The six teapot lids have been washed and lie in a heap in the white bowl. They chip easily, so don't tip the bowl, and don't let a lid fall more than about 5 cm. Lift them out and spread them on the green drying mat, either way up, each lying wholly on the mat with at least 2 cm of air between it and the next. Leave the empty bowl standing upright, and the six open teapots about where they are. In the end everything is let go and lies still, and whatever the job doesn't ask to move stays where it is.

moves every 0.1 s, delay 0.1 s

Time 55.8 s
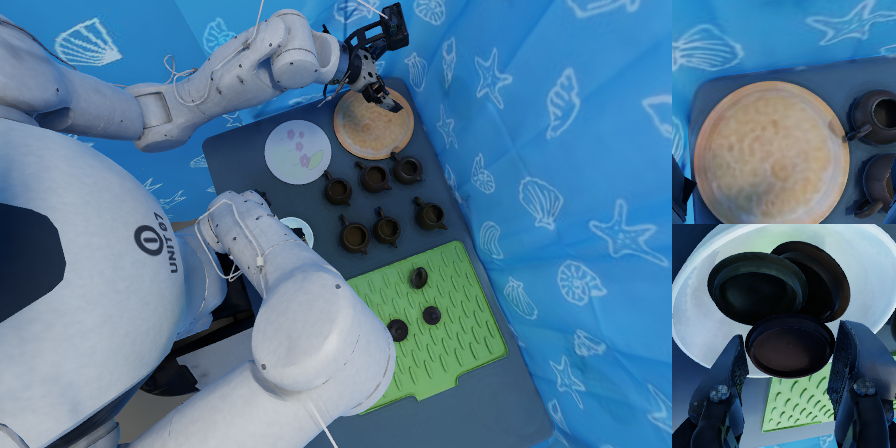C579 R477693271527596492586480547052e499576237 L534654357580557516521498402120e411646331

R501455501e512482478
R500471502
R500490502
hold
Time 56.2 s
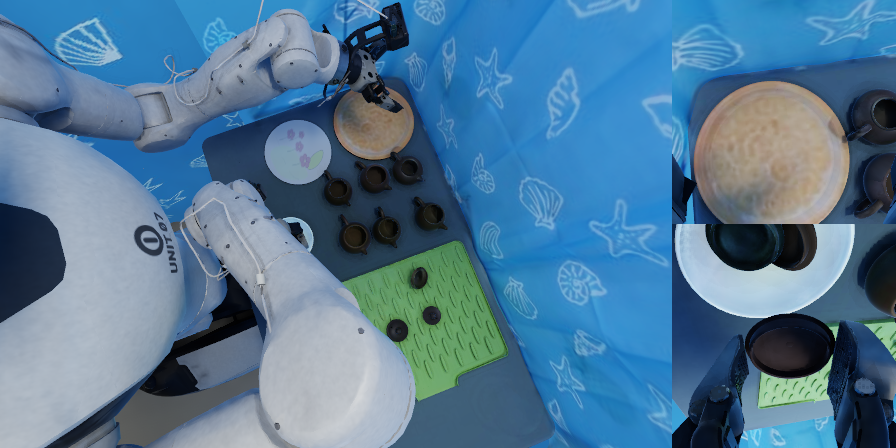C579 R477680272527596493586480547052e502571231 L534654357580557516521498402120e411646331

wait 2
R513501493500497501490
R526502487499495502490
R534502484498493503490
R533502485499490504490
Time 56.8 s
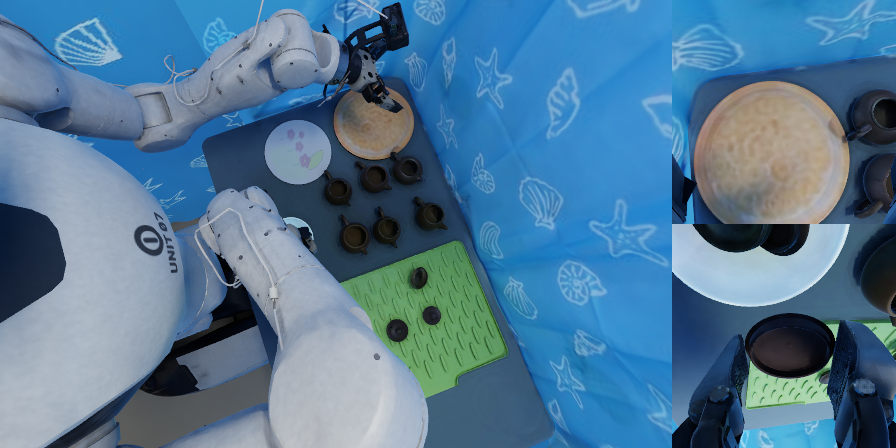C579 R483681269524597493583483553052e504569226 L534654357580557516521498402120e411646331

R534502484499490504490
R534503483499491504490e511497469
R534503484499491503490e510499469
R533503484499491504490
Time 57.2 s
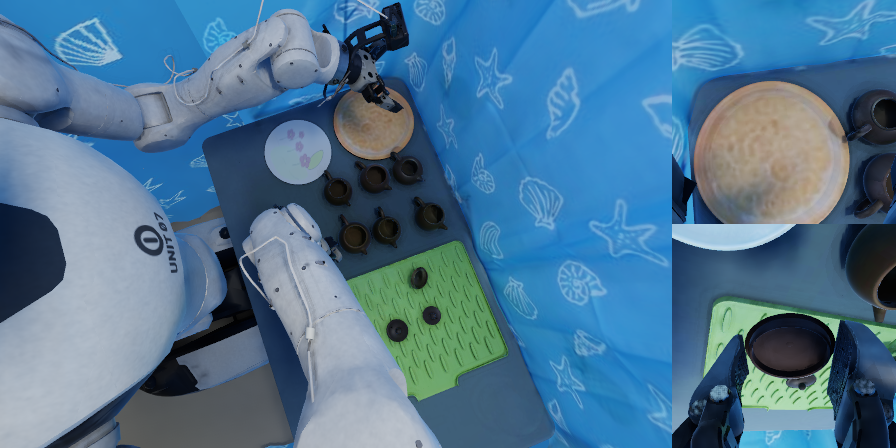C579 R495682262519598495574489566052e509566215 L534654357580557516521498402120e411646331

R533503484500490504490
R535502485500490503490
R534503484499491504490
R534503484500491504490
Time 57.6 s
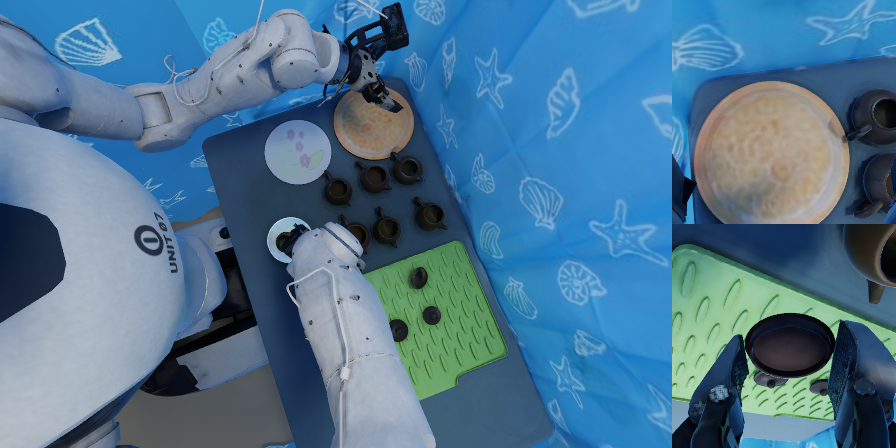C579 R508684256512599497563495578052e511565204 L534654357580557516521498402120e411646331

R535503484500491503490
R534504484500490503490
R532509486501490503490e504513480
R530515485501491504490e504516485
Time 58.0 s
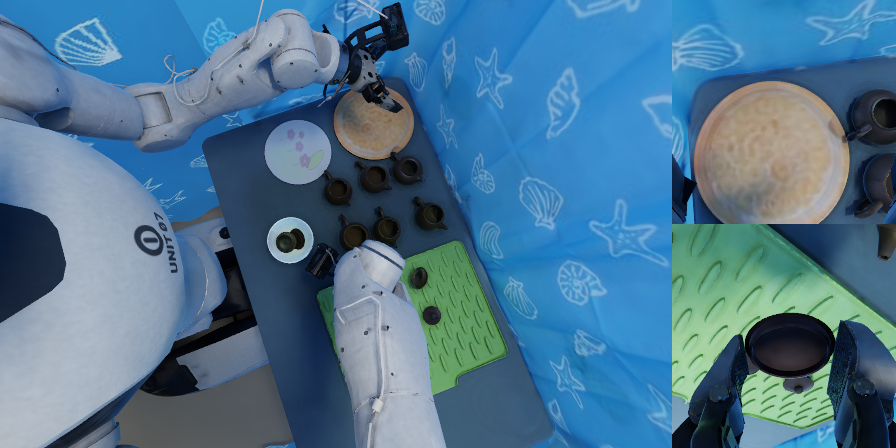C579 R521685251507600499549497587052e512566197 L534654357580557516521498402120e411646331

R516512491500495503490
R510514494500496502490
R507518496500494503490
R508519494500494502490
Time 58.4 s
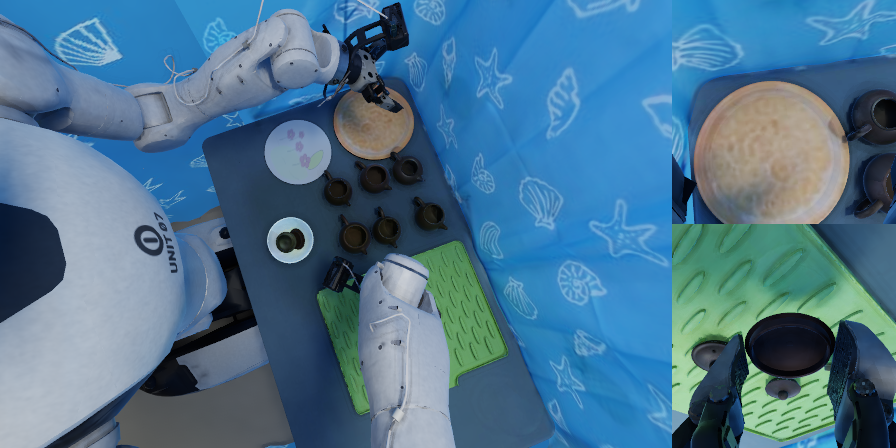C579 R528691248503600500540498592052e513570194 L534654357580557516521498402120e411646331

R506513496500496501490
R502511498e500501511
R501511499e500500513
R502510498499498500490
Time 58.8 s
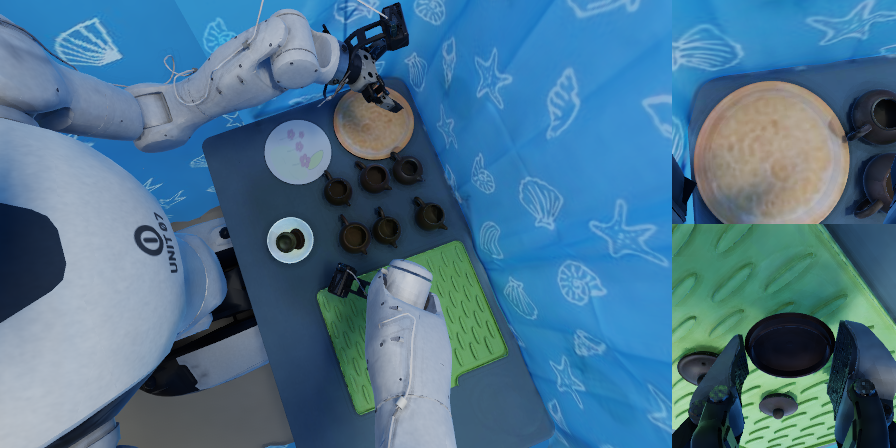C579 R529696247501600501536499593052e513574196 L534654357580557516521498402120e411646331

R503508499
R501508499
R500508500
R500508500500499501490
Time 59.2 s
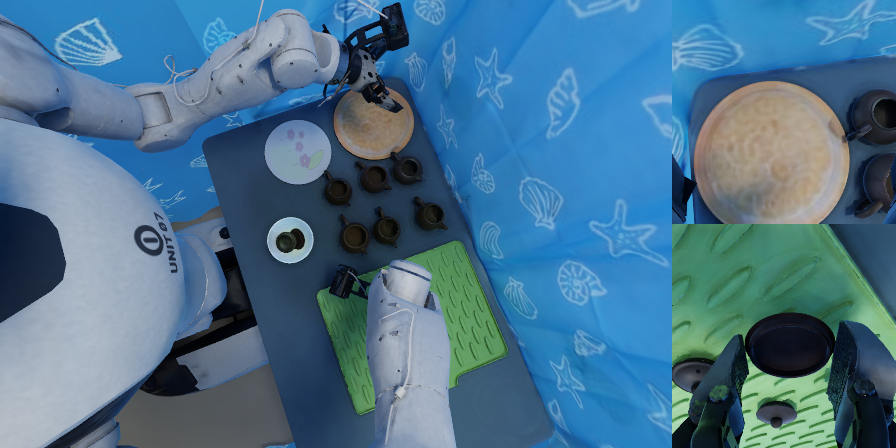C579 R530699246501600500535500594052e514575198 L534654357580557516521498402120e411646331

R500506500
R501503499500500500514e499497507
R500501500500500500514e499495507
R502499499500499499512
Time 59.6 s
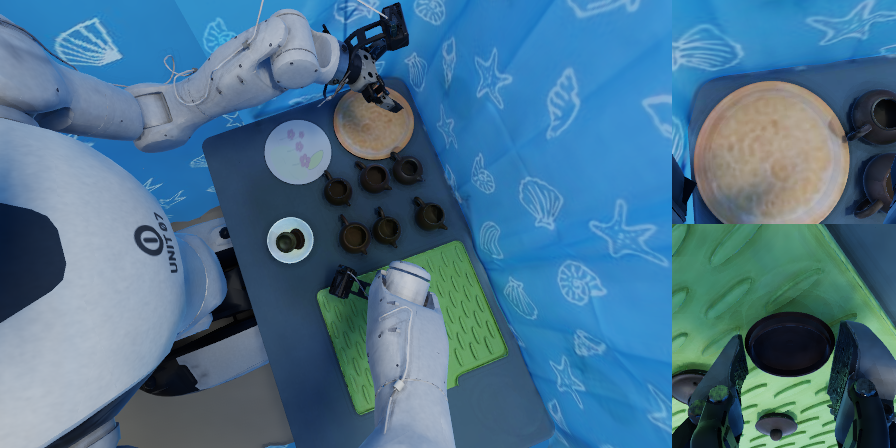C579 R529701246500600500534500594057e514576199 L534654357580557516521498402120e411646331

hold
hold
hold
hold
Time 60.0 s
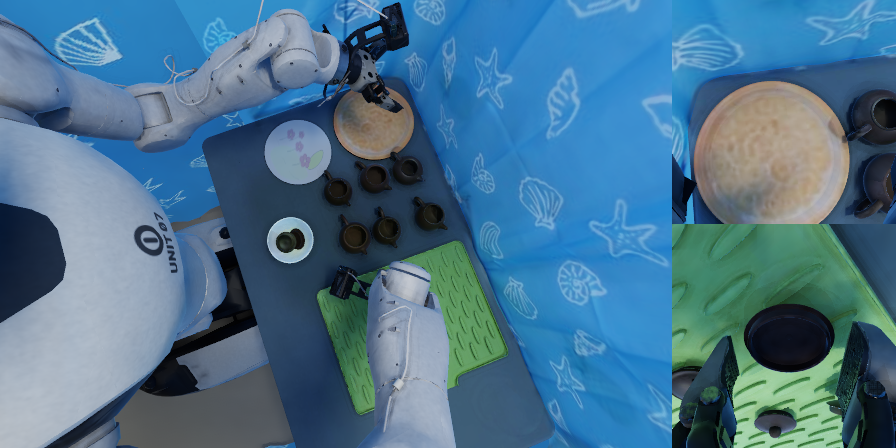C579 R530701246500600501534499594064e513574200 L534654357580557516521498402120e411646331

R499483501
R498466501500498501500
R491461507500492502500
R483465512499487503500
R474478515499486504491
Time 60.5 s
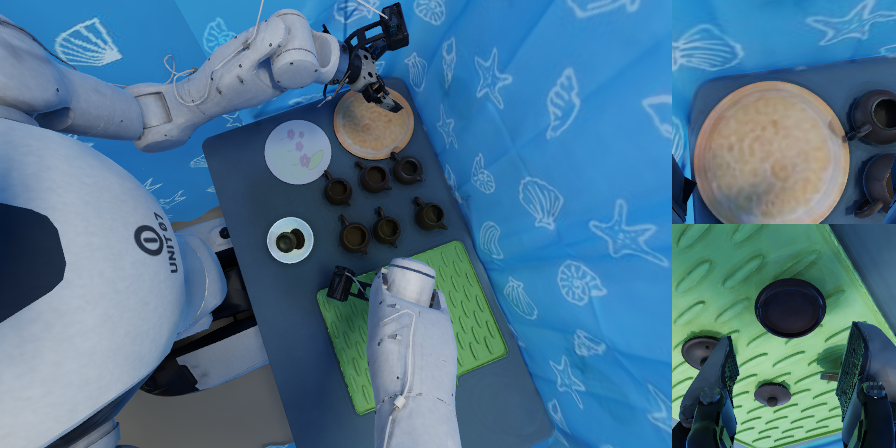C579 R527690247498600499527501596064e512567199 L534654357580557516521498402120e411646331

R473488517500487504491
R470495515499488505494e493489523
R471498516500488504500e492489527
R472500514499487503500
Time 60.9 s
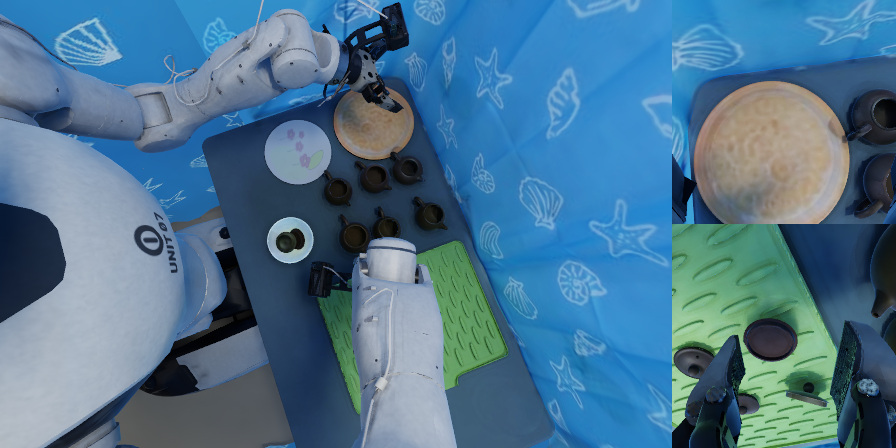C579 R515685254491600498508503600056e510562205 L534654357580557516521498402120e411646331

R471500513499488504500
R469500516500488504500
R469501515500488505500
R468501515500488505500e492498523
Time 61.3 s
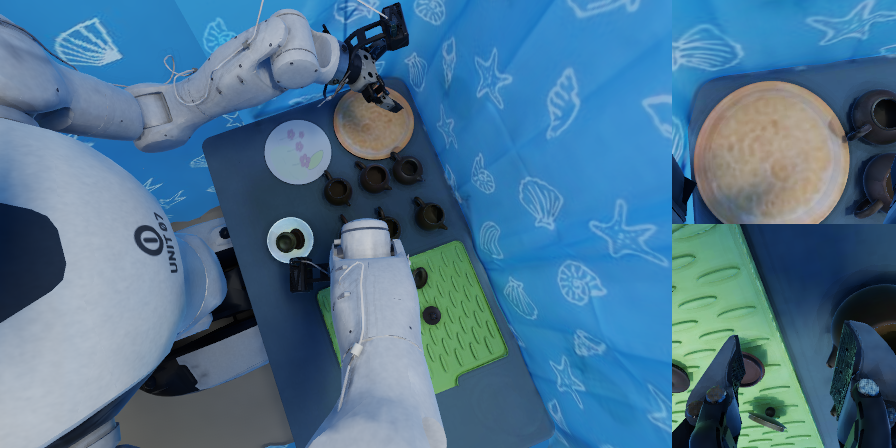C579 R504684259487599495491503600056e507560213 L534654357580557516521498402120e411646331

R469501515501488505500e491497524
R470501515501487504500
R471501515501488504500
R481501510501493503500
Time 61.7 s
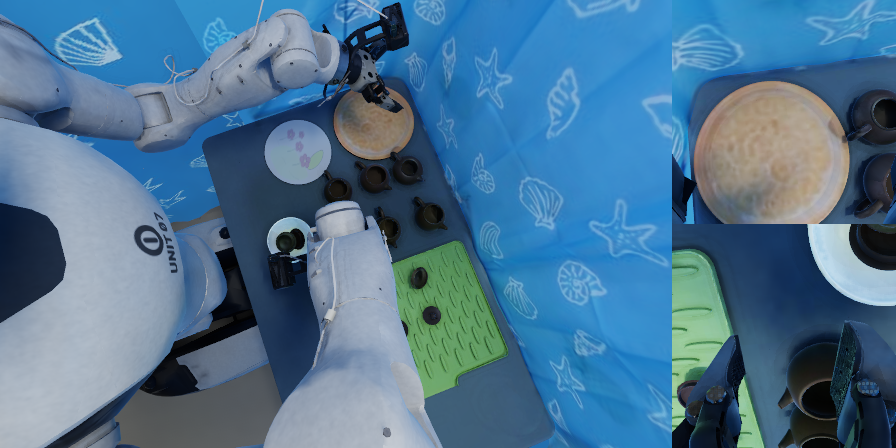C579 R491685265481598493474501596056e505560220 L534654357580557516521498402120e411646331

R484503508500494503500
R482503509501493503500
R480503510501492503500
R488502506500495502500
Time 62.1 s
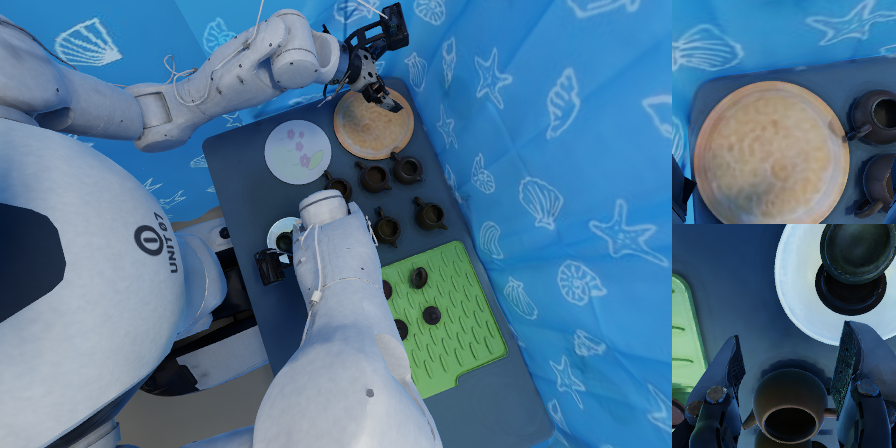C579 R484686269478597492464499593056e503562225 L534654357580557516521498402120e411646331

R491502506501497502500
R491502506501497502500
R490502505501496502500
R491502505501497501500
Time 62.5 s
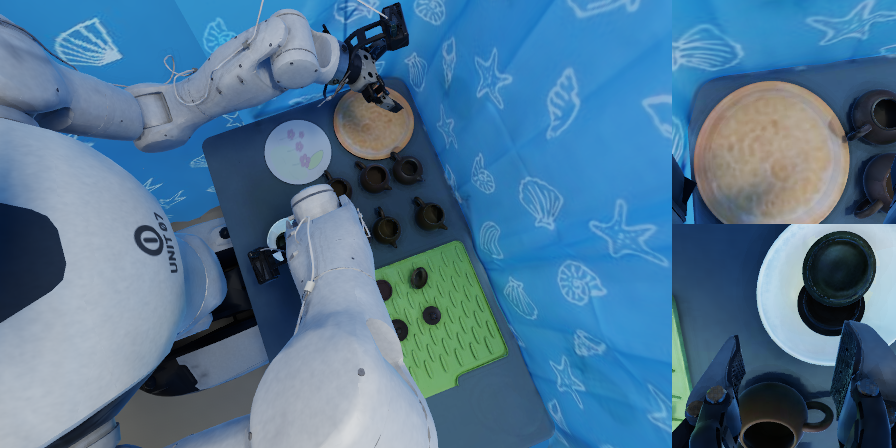C579 R480686271476597491459498591056e502563227 L534654357580557516521498402120e411646331

R493502504500498501500
R493502504500497501500
R493502504500497501500
R493502504501498501500
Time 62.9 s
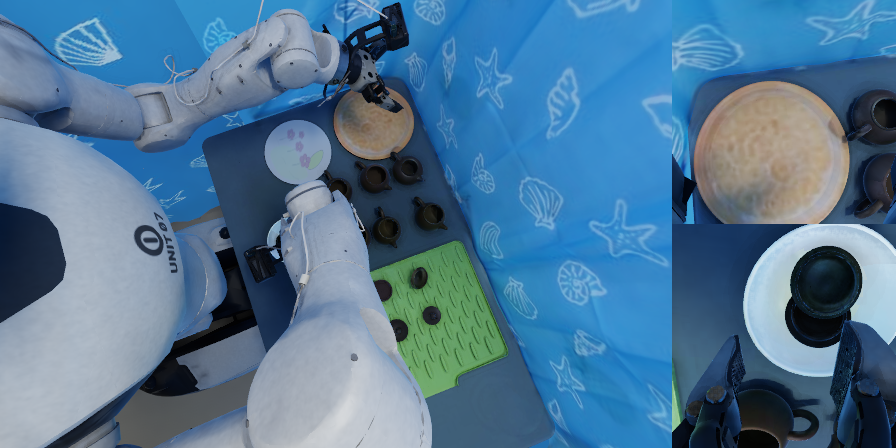C579 R477687272475596491455497589056e502564229 L534654357580557516521498402120e411646331

R495501503
R498500501
hold
hold
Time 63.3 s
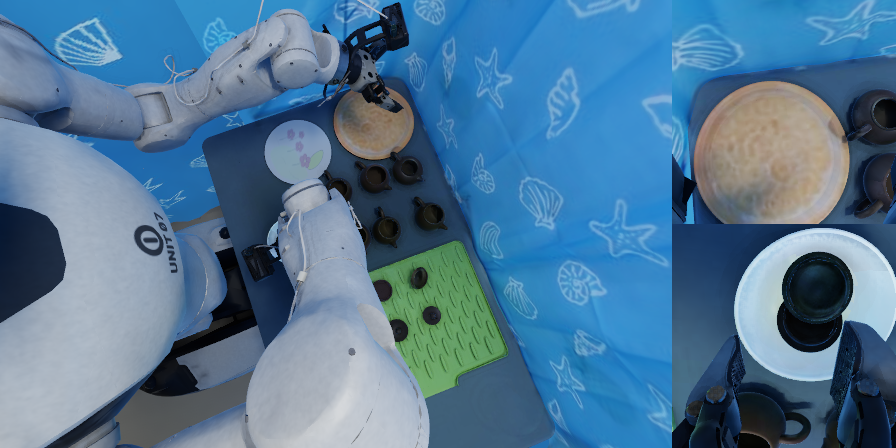C579 R476687273475596491454496589056e502565229 L534654357580557516521498402120e411646331

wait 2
R494508504504504501500
R490516507508509501500
R487520505508510501500
R486520504508509502500
R488519502504505502500e508522493
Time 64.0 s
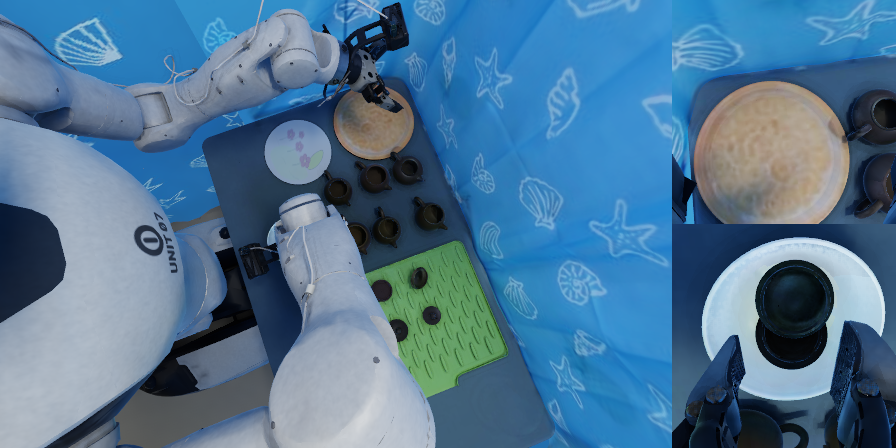C579 R473693276474597505464486592056e504570226 L534654357580557516521498402120e411646331

R492518499e504520499
R495514501
R497511501
R499506500500500500460
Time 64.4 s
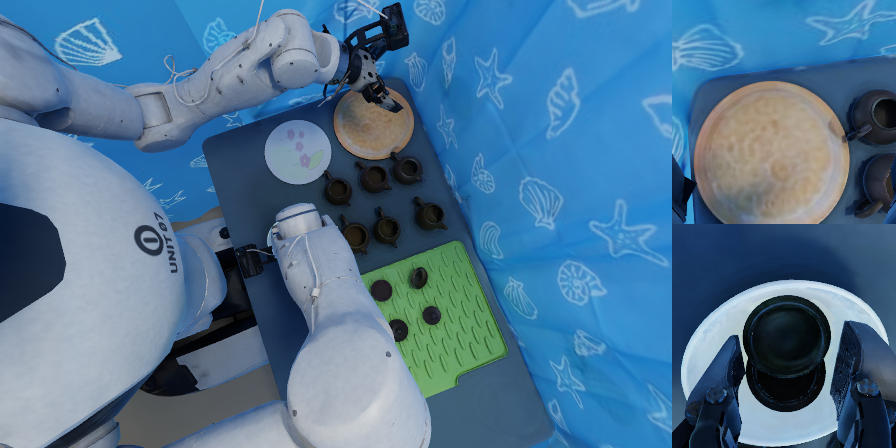C579 R470699277473596508467483593056e506576226 L534654357580557516521498402120e411646331

R500503500500500500460
R501501500500500499460
R501501500500500499460
R501501500500500500460
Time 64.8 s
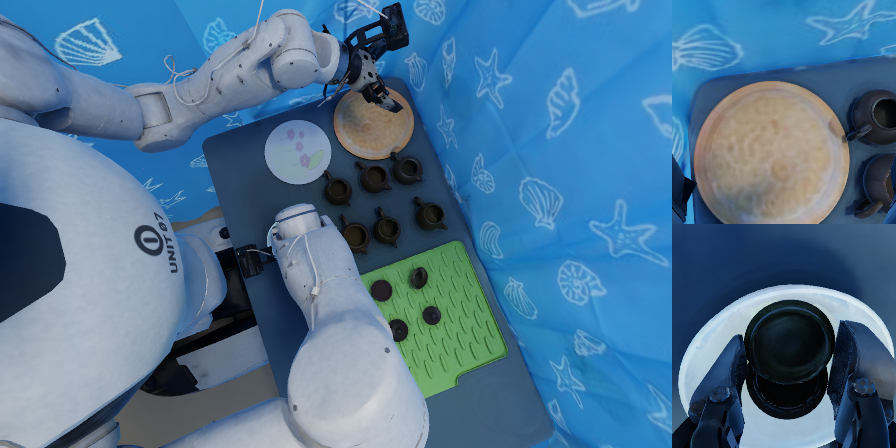C579 R470700277473596508467483593052e506577226 L534654357580557516521498402120e411646331

R501489500
R501477500
R501462501
R502455501
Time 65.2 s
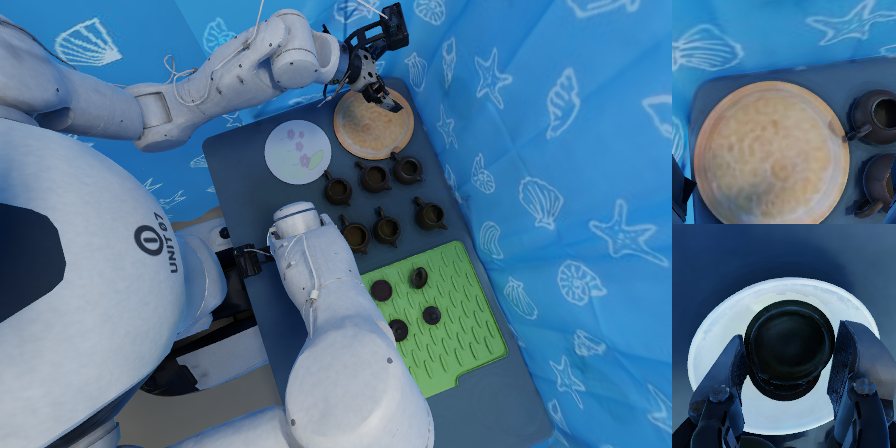C579 R469694276473596507467484593052e506573225 L534654357580557516521498402120e411646331

R502470501
R502489501e502496493
Re503503496
hold
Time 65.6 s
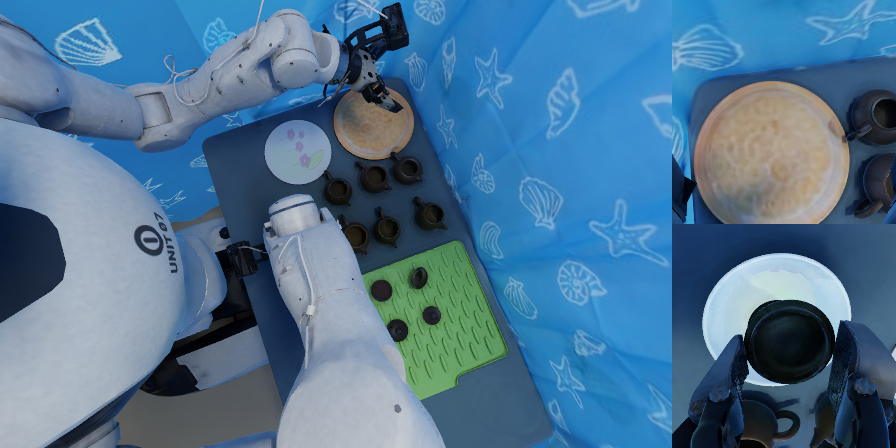C579 R470684277473596508467484593052e506566221 L534654357580557516521498402120e411646331

hold
hold
R508501488
R517501477500500499490
R523501470500501497490
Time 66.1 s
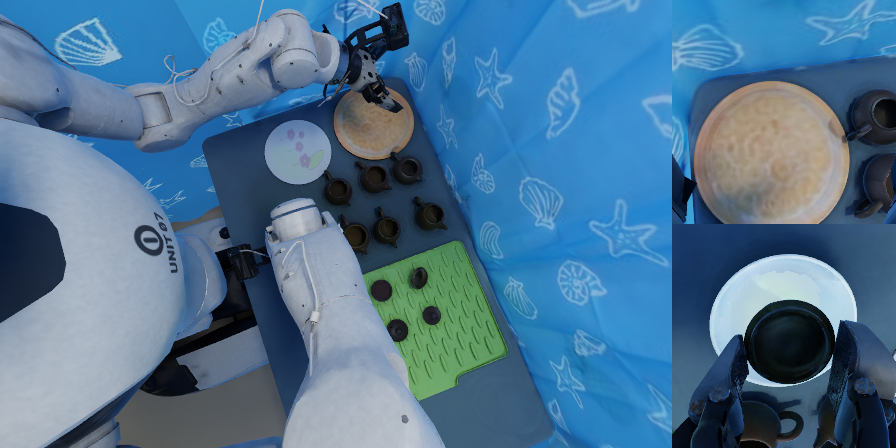C579 R472685274473596508467483593052e507566218 L534654357580557516521498402120e411646331

R523500471500501497490
R523500470500501498490
R523500471500501498490e505495471
R522501470500501497490e504496470
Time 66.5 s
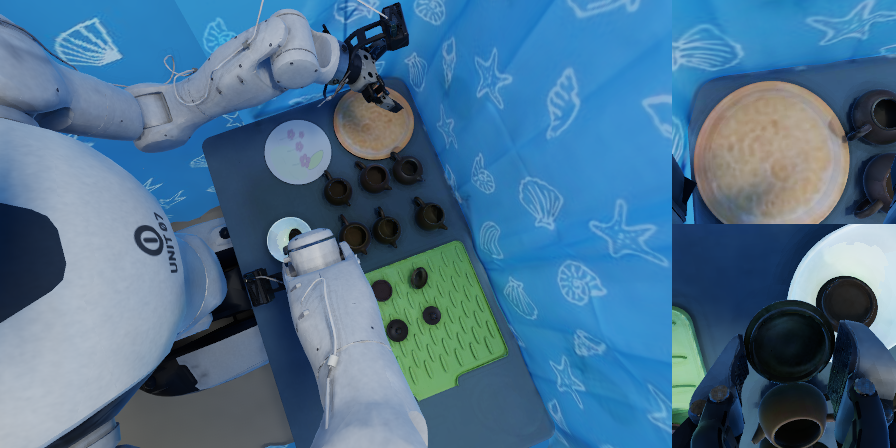C579 R481685262476597508467484593052e509562209 L534654357580557516521498402120e411646331

R521501471
R522500471501501498490
R524500471501501497490
R522500469500501497490
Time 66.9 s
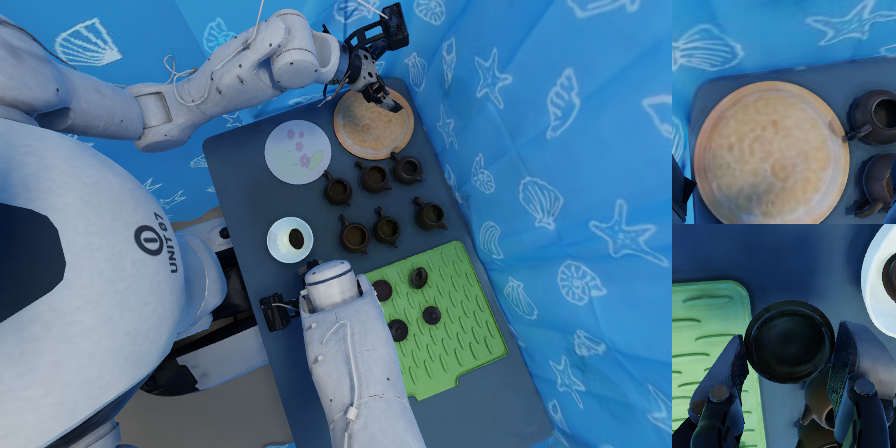C579 R489686250480597510467484593052e510560198 L534654357580557516521498402120e411646331

R522501470
R522501470500501498490
R523500471500501497490
R523500471500501497490
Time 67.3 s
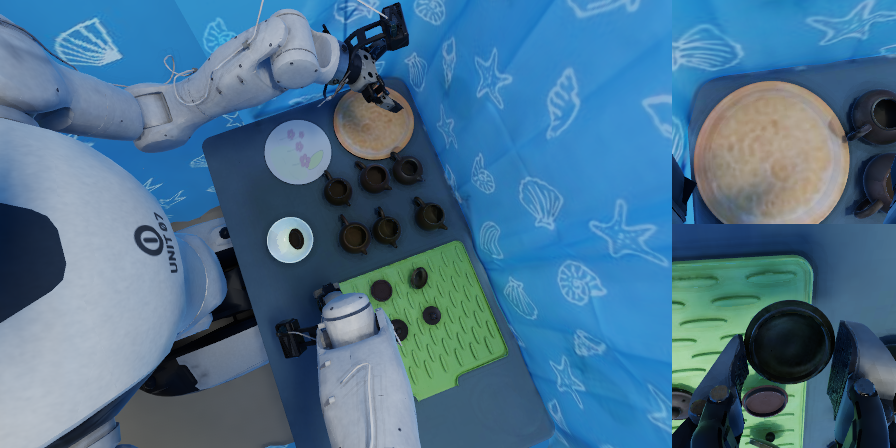C579 R498686238483598510466485593052e509557189 L534654357580557516521498402120e411646331

R523500470e496497475
R523501470500501497490e495498475
R524501471501501497490
R522506472500501497490
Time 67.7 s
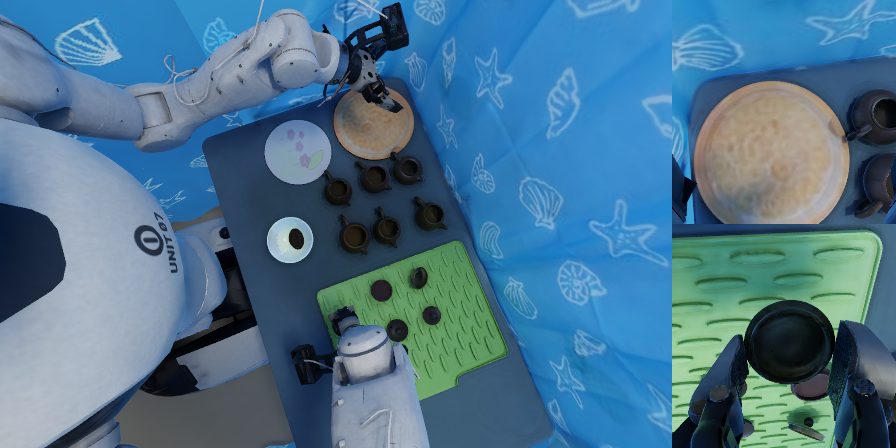C579 R506687227486598510466485593052e507556180 L534654357580557516521498402120e411646331

R523511473500501497490
R513508484
R508513488
R506518491500501499490
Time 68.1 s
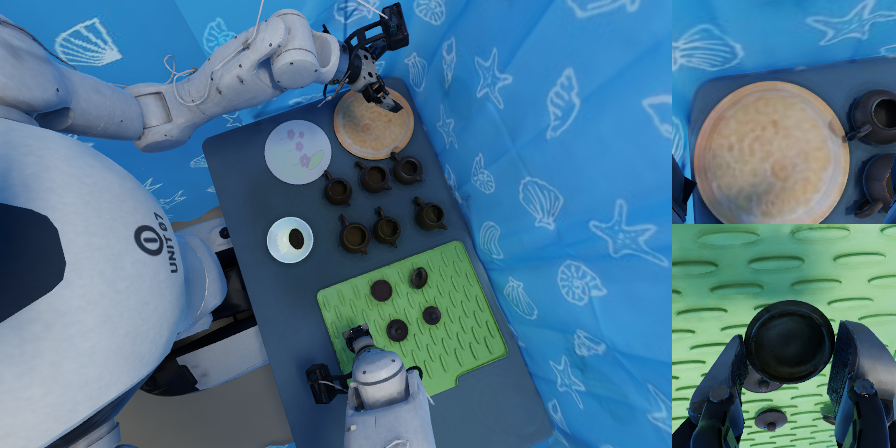C579 R513690219489599511465486593052e507557176 L534654357580557516521498402120e411646331

R507519489
R503512493
R503511496500500499490
R502511498
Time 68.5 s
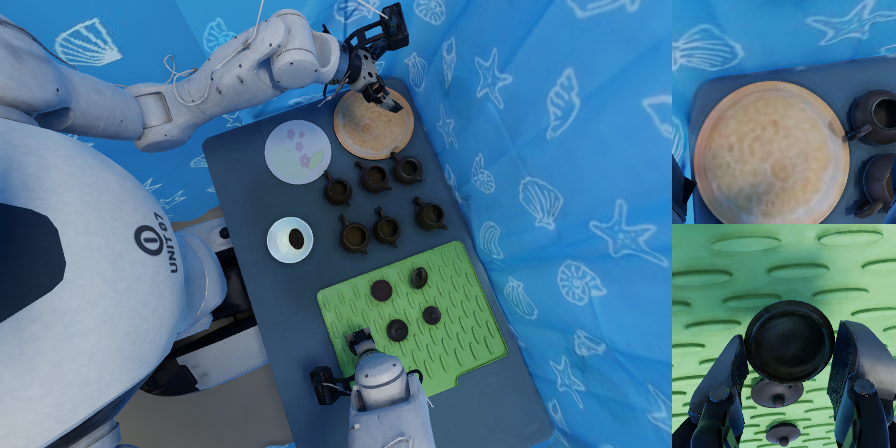C579 R515696216490599511466486593052e509561176 L534654357580557516521498402120e411646331

R501511499
R501509500
R501507500
R501507500
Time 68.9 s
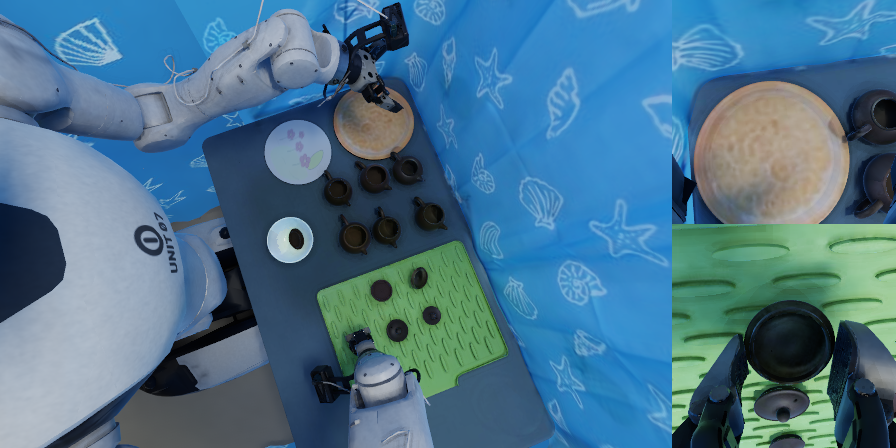C579 R515699215490599511466486593052e510564177 L534654357580557516521498402120e411646331

R502507500
R501506500
R501503500500500499514
R501501500500500499514
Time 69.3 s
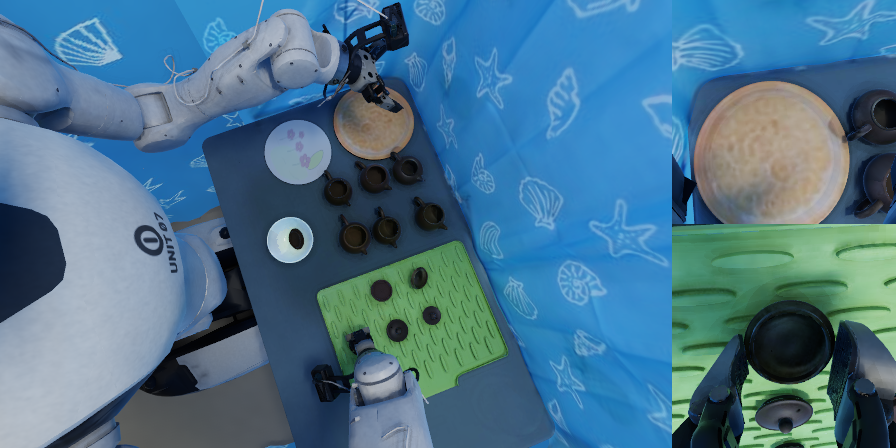C579 R515702215491599511466486593052e510566178 L534654357580557516521498402120e411646331

R501500500500500500512
hold
hold
hold
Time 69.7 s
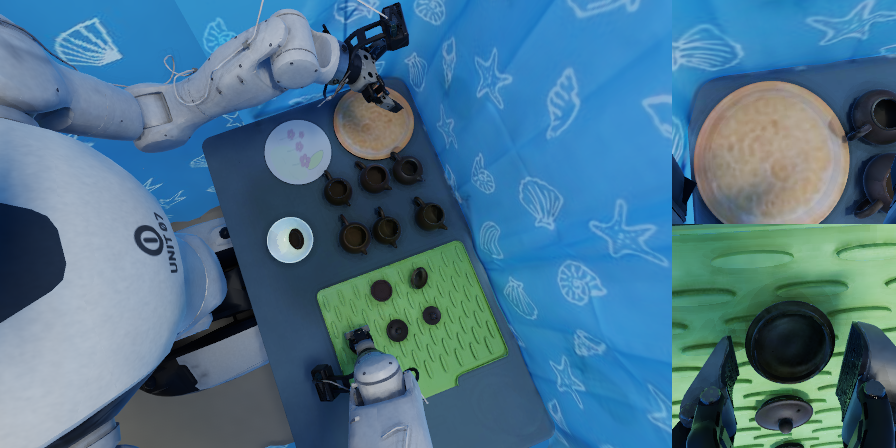C579 R516702215491599511466486593064e510565177 L534654357580557516521498402120e411646331

hold
R500482501
R499463502500500499500
R495458512502501497491
R488463520502503496491
R482477526502502496494
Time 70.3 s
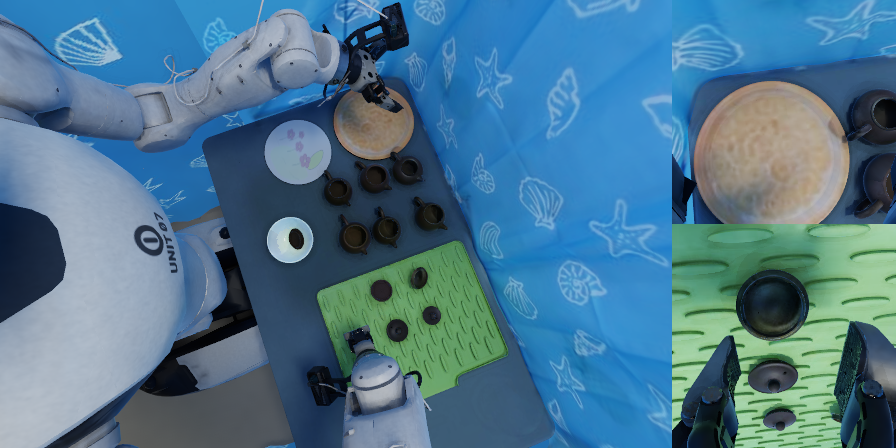C579 R514690218493599512467487594060e507558175 L534654357580557516521498402120e411646331

R481488529503501497500
R478496528502501498500
R477499528502501498500
R476501529502501498500
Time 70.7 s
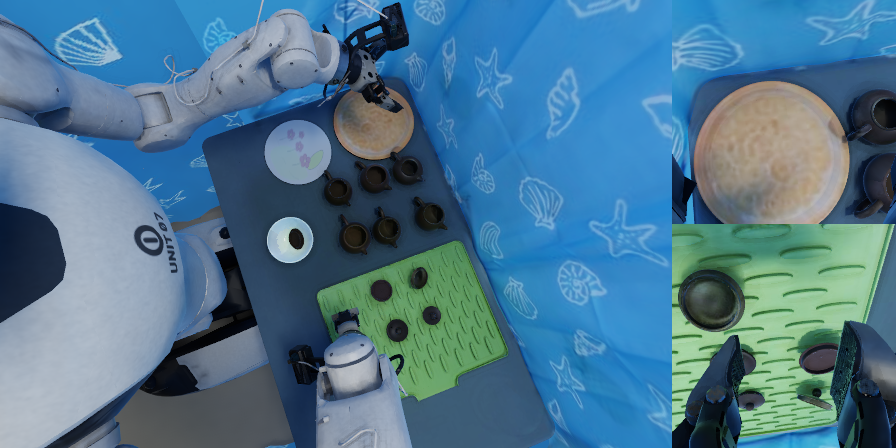C579 R507685229500599515470486594056e506556177 L534654357580557516521498402120e411646331

R476501528501501498500
R475501528502501499500
R476501528502501499500e508518513
R476501527501501498500
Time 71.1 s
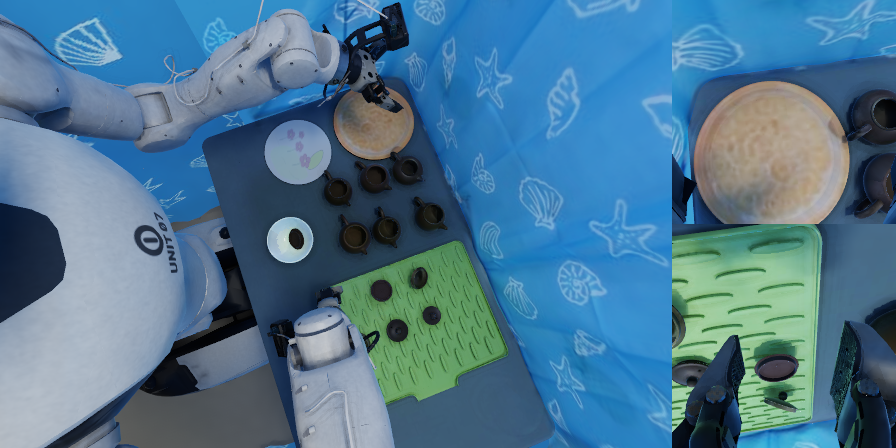C579 R499685240504598517472485595056e509561183 L534654357580557516521498402120e411646331

R475501529502501498500
R475501529502501498500
R476501528502501498500
R476501528502500499500
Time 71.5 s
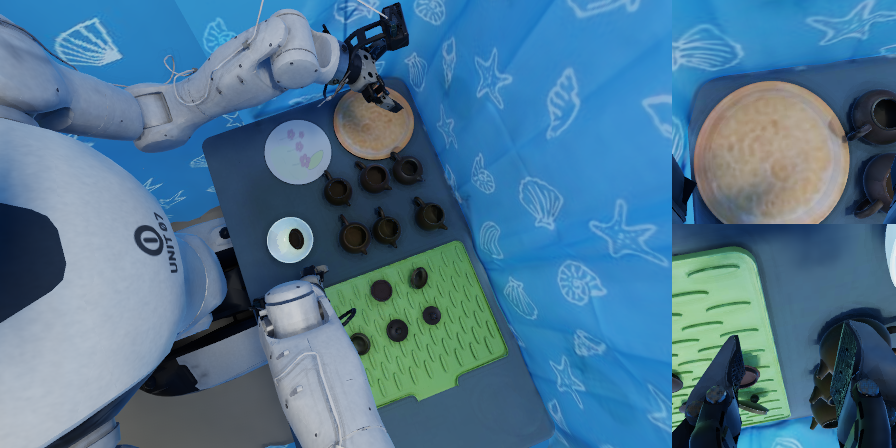C579 R491685252509598519474483595056e512567191 L534654357580557516521498402120e411646331

R476501527502500499500
R486501517
R487501515501501499500
R488501516
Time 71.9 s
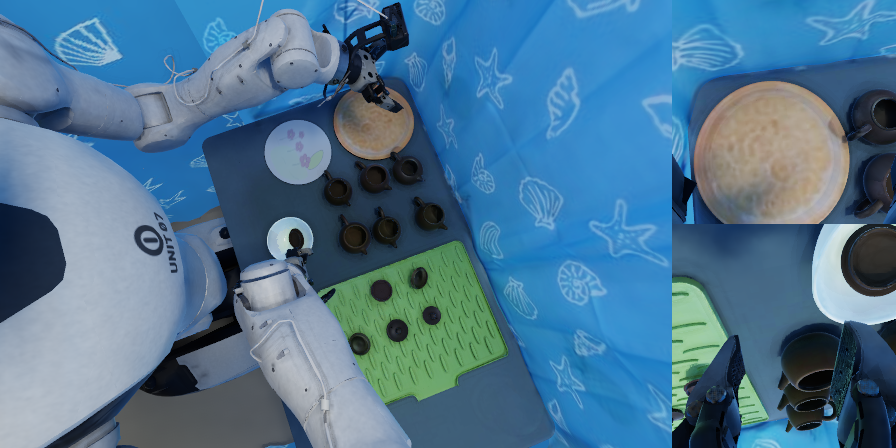C579 R483686261511597521474482595056e513573200 L534654357580557516521498402120e411646331

R485501518501500499500e500515516
R492500510e500511507
R492501508
R494501508500501499500
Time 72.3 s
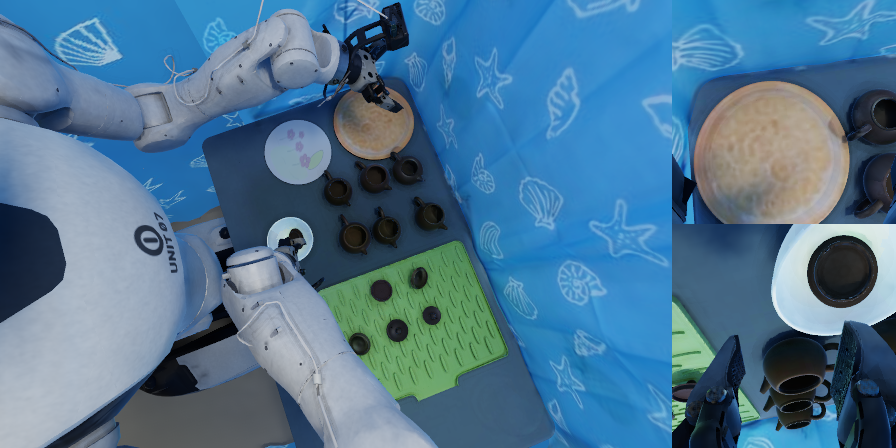C579 R479686266513597522475481595056e513577206 L534654357580557516521498402120e411646331

R493500509
R494500507
R495500506501500500500
R496501506
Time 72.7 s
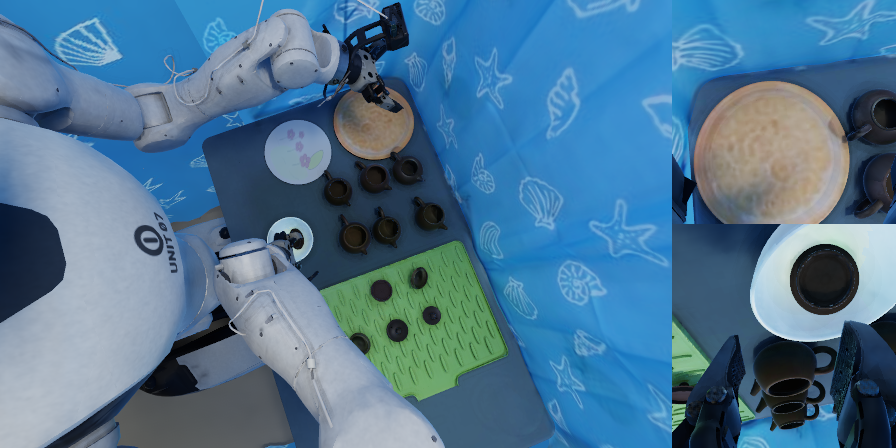C579 R477686269514596523475481595056e512578209 L534654357580557516521498402120e411646331

R495501506501501499500
R496500506
R496500503
hold
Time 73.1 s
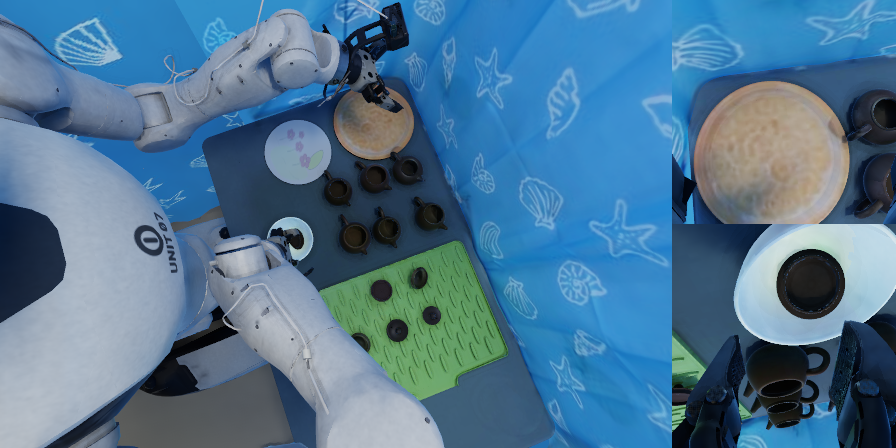C579 R476686271515596524476481595056e512580212 L534654357580557516521498402120e411646331

hold
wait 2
R499510506500504501500
R498519513501508502500
R497524514501508503500
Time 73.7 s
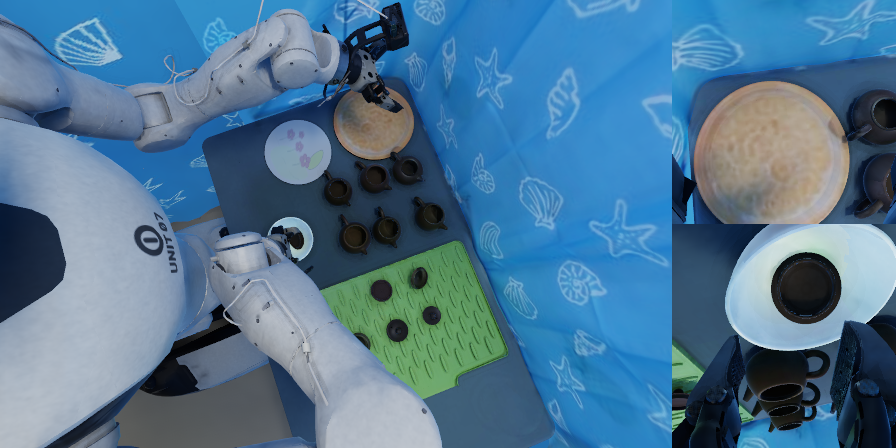C579 R475688273516596523480480596056e511582213 L534654357580557516521498402120e411646331

R498524513501508503500
R500522509501505501500
R501520505
R501515502
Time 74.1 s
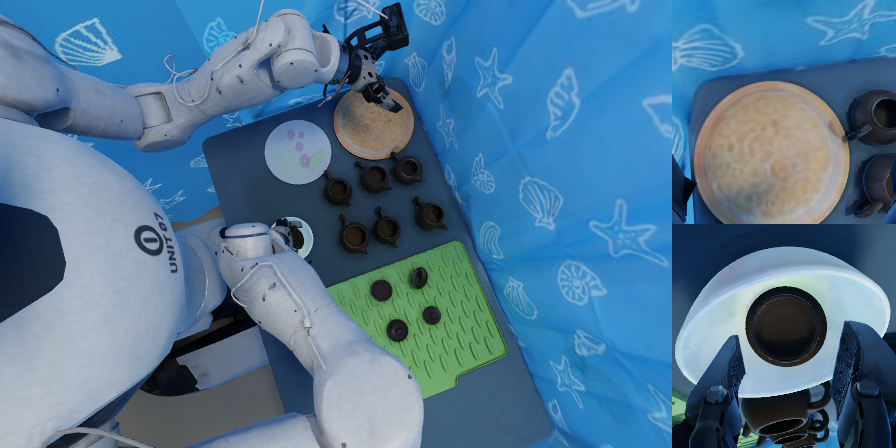C579 R475697278515596524489478597056e510590217 L534654357580557516521498402120e411646331

R501511501
R501506500499500500460
R500503500499500500460
R500501500500500500460e501504497
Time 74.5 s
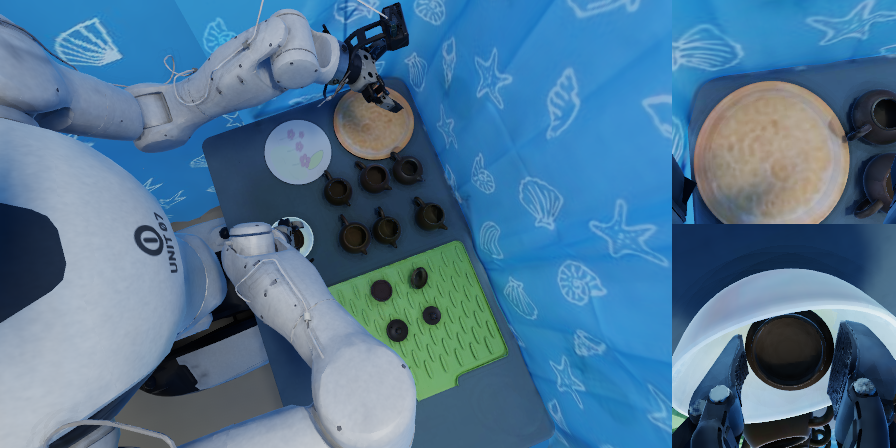C579 R475700279516596524489478597052e509593218 L534654357580557516521498402120e411646331

R500501499500500500460e501504496
R500501498500500501460
R500489498
R500477498
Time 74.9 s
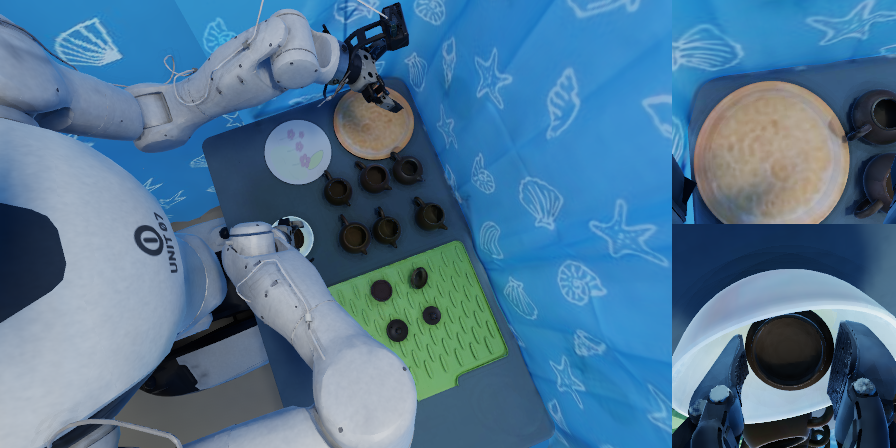C579 R475700279515596523489478597052e509593217 L534654357580557516521498402120e411646331

R501462501
R502453502
R502469503
R503488503e501497495
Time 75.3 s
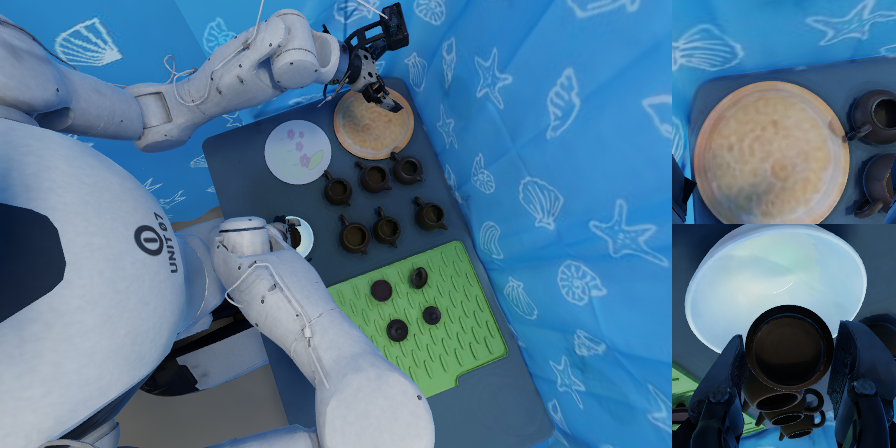C579 R475687279514596523490478597052e511585215 L534654357580557516521498402120e411646331

hold
hold
hold
hold
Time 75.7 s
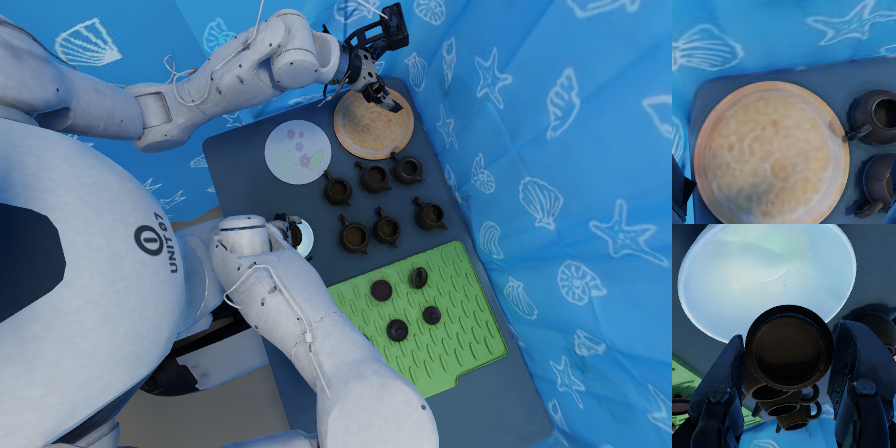C579 R476685279515596523489478597052e511584213 L534654357580557516521498402120e411646331

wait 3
R508500489499500500490
R516501478498501501490
R521501472497502502490
R522500472496502502490
R523500472496502502490
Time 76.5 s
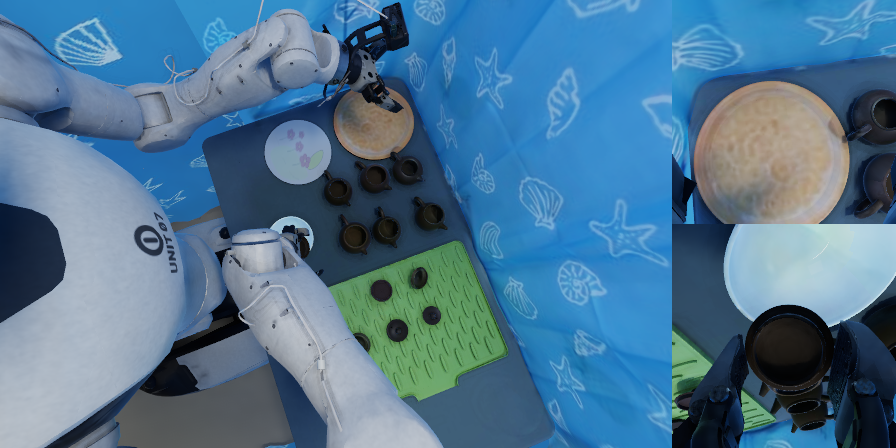C579 R481685271513597520491481598052e513582205 L534654357580557516521498402120e411646331

R523500472496502503490
R522500472496502503490
R522499472496502502490
R522499472496502502490
